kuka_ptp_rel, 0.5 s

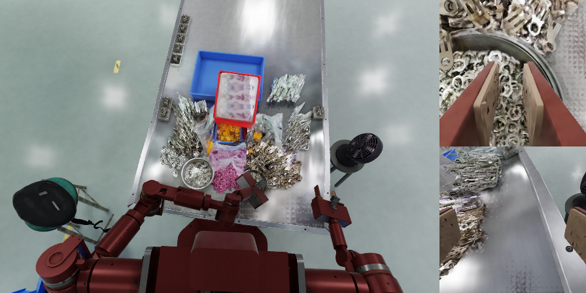R joints 60 -77 -73 -116 38 24 0, 330 -424 81, 91 -2 -41, -16 -93 -32, 74. L joints 31 110 13 -73 -31 58 -56, 351 -158 38, 37 -46 -80, -81 -59 -4, 15. Camera 79 4 1167, 37 3 -93, 5 -100 -1

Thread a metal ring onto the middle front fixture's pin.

L: PTP_REL {A1 0.58, A2 -0.32, A3 0.31, A4 -0.13, A5 0.67, A6 -0.16, A7 -0.24}
L: GRIP(15.1)
